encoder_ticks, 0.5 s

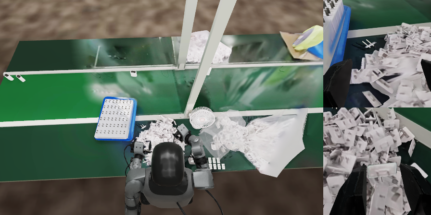R joints -17 -13 9 -21 -9 54 44, 299 -57 77, 54 59 -60, 73 -69 -2, 38. L joints 30 9 -2 -46 -5 26 -5, 228 143 104, 93 -13 -34, -13 -99 3, 80. Camera -82 37 1132, 46 0 -89, 2 -100 1
1857,1900,2150,1810,1951,2660,2546,38,2389,2148,2028,1521,1994,2343,1989,80

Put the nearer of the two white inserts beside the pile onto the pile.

1861,1895,2149,1777,1952,2679,2556,39,2389,2148,2028,1521,1994,2343,1989,80
